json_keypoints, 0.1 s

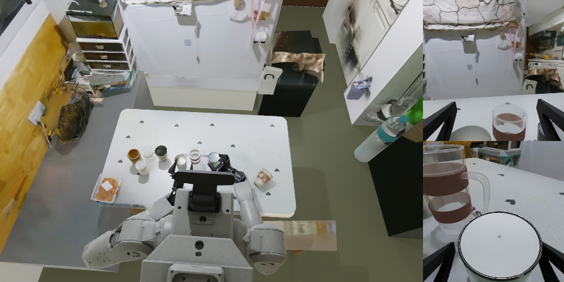R 557 -16 48, 63 75 -21, 77 -64 0, 89. L 461 150 187, 94 -17 31, -18 -98 2, 89. Camera -131 -38 1462, 50 3 -86, 6 -100 0
{"right": {"points": [481.2, -105.6, 73.3, 515.1, 19.1, 47.7, 598.3, -50.7, 48.2]}, "left": {"points": [348.6, 170.1, 149.7, 450.9, 96.2, 187.8, 471.0, 203.4, 185.7]}}

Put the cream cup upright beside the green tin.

{"right": {"points": [459.9, -133.7, 84.9, 492.7, -8.7, 58.2, 577.2, -79.2, 58.6]}, "left": {"points": [348.6, 170.2, 149.8, 450.8, 95.8, 187.9, 471.0, 203.9, 185.7]}}
